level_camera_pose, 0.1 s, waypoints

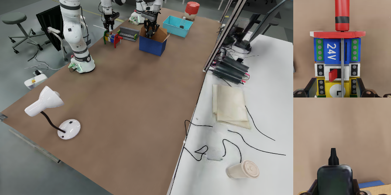R 66 609 1122, -11 98 -16, -85 -1 52, 48. L -326 709 1332, 0 100 -1, -45 -1 -89, 61. Camera 858, 5 81 58, 100 -6 0
R516652530489598484415499552048 L419677583500600499455499411061

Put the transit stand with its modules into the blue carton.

R521650558495598481403500523007 L419677583500600500455499411061
